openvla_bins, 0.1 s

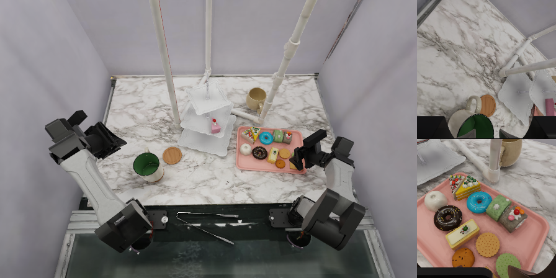R 375 77 972, -44 -27 86, 84 -46 28, 63. L -308 24 809, 22 -26 94, 77 -55 -33, 32. Camera 961, 0 -49 -87

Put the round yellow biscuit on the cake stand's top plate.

127 128 130 128 128 128 216 128 128 128 128 128 128 111
